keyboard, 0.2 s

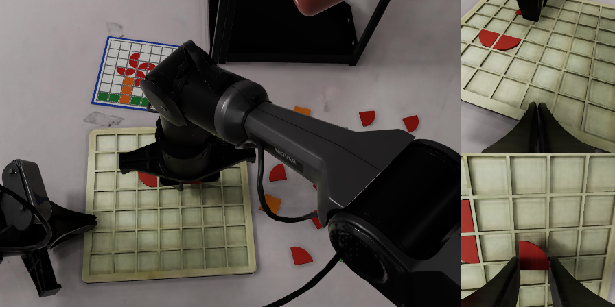R 14 674 305, 10 99 4, 99 -10 9, 23. L -121 687 242, 77 55 32, 40 -2 -92, 0. Camera 702, 9 89 45, 100 -10 0

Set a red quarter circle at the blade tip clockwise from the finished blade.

R> d1 f3 s1 k1 x11
